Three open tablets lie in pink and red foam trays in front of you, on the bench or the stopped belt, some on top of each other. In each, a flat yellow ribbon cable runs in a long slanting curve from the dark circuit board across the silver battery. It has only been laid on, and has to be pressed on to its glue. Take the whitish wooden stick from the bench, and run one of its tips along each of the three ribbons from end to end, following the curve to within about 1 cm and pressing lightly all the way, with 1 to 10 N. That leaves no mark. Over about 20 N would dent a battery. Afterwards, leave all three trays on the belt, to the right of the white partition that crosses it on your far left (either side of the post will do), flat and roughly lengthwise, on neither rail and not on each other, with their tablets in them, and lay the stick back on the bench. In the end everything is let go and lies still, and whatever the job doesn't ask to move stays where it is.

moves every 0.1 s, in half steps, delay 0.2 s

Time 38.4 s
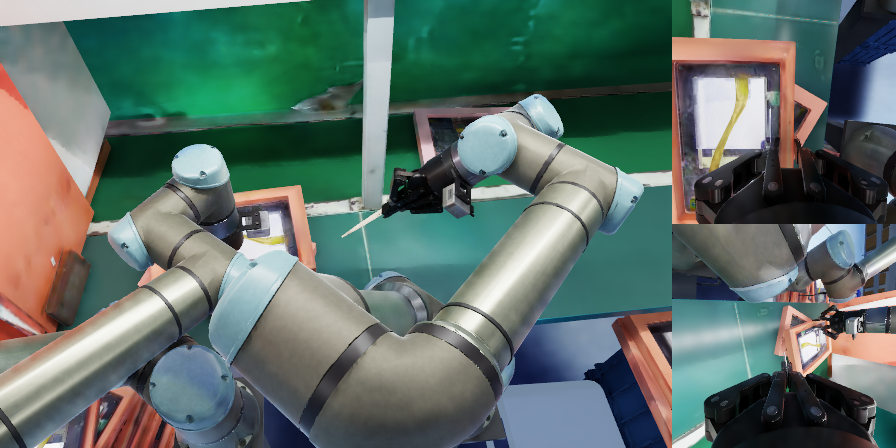C553 R521679391433574504426433505003 L449708374500600500519500402024

L547466636
L550478657500506500490
L546496671
L542514680500506500490
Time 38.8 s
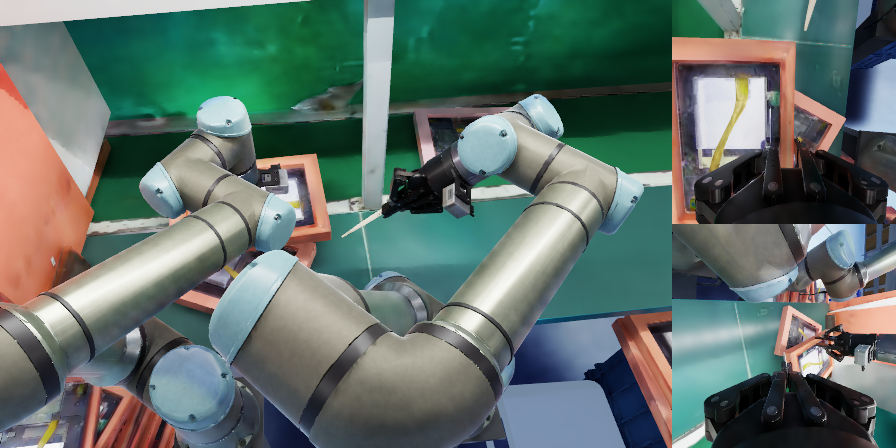C553 R521679391433574504426433505003 L457701394500600500517500401025

L533534680
L522552673500504500490
L511562654500504500490
L504564628
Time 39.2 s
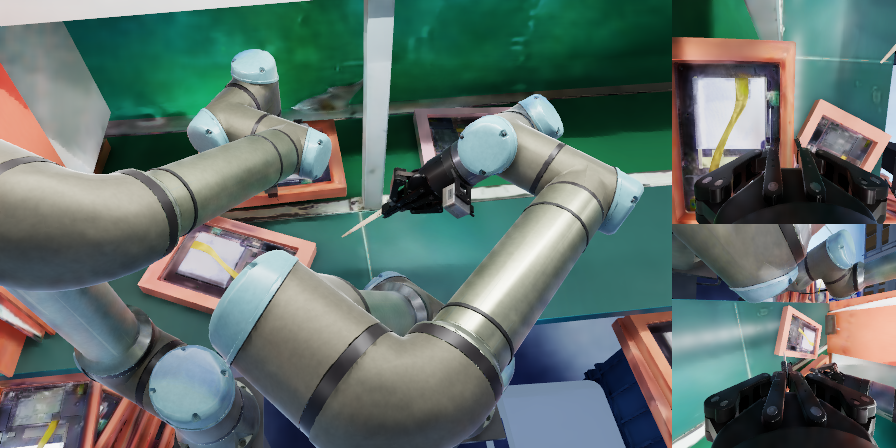C553 R521679391433574504426433505003 L465705427499600500514500401025

L501554598
L499536560
L499514528
L499502507
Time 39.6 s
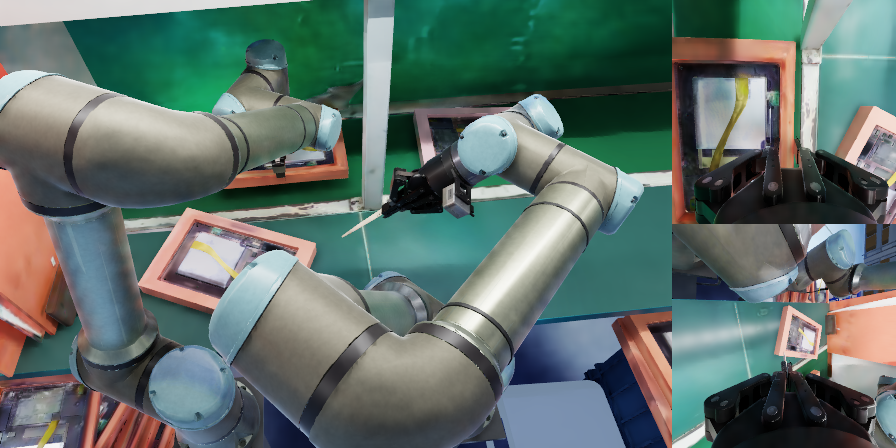C553 R521679391433574504426433505003 L466715449499600500512500401025

hold
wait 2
L544518510
L627552519
L663566518
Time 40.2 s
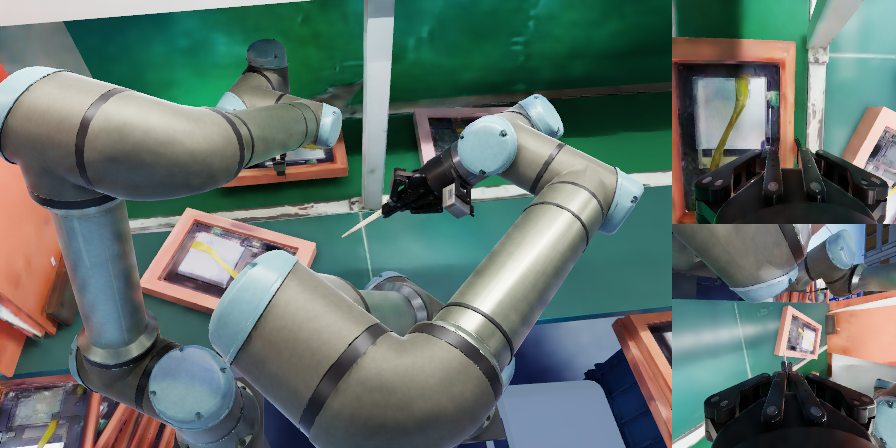C553 R521679391433574504426433505003 L466717451499600500512500401025

L607544507
L532514501
hold
hold
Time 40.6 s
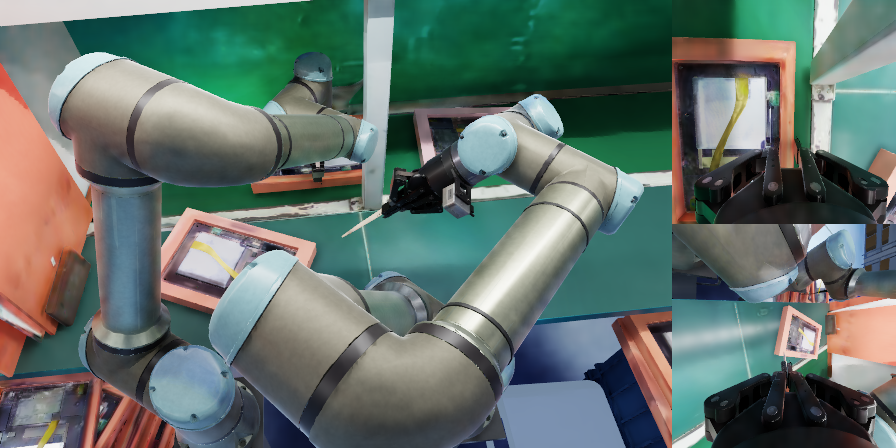C553 R521679391433574504426433505003 L487725453499600500512500401025

hold
L500504500
L500510500499502503490
L499512498
L499512498
L502506499500500500540
L502504499500500500540
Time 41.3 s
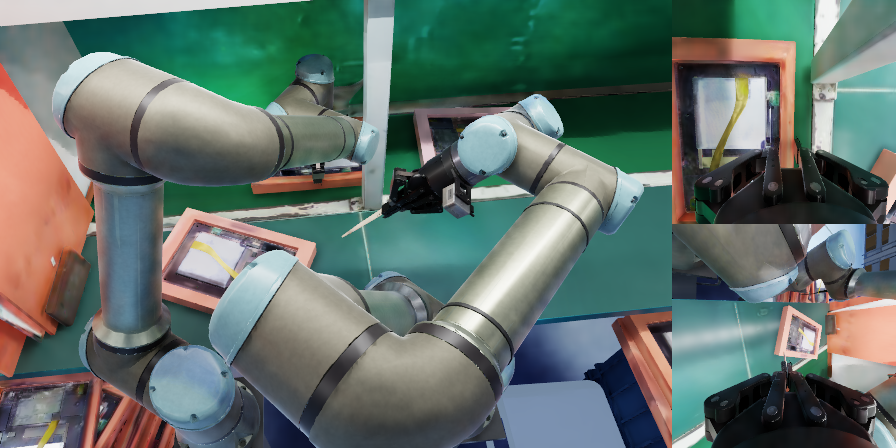C553 R521679391433574504426433505003 L487727453498600500512500401025

L501500497500500500540
L501500497500500500540
L491470496499500498540
L482438496500502496531
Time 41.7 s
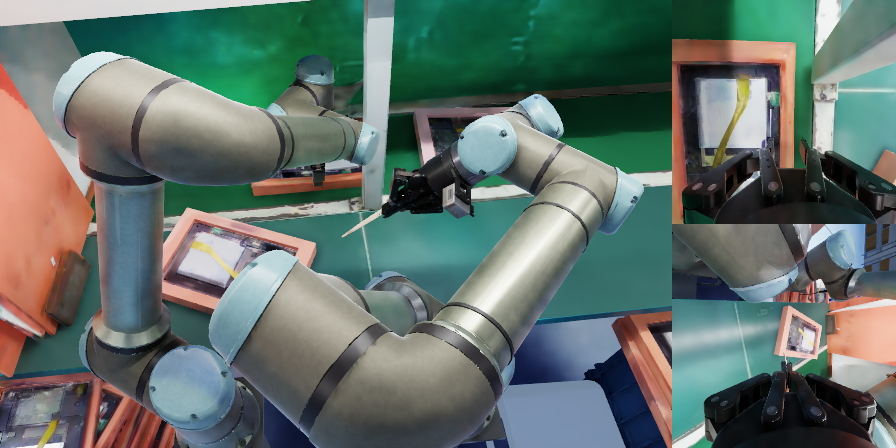C553 R521679391433574504426433505003 L487727453499600500512500401050

L445420487501508486519
L417426482501512477507
L395430476501514472500
L396428477499512473500
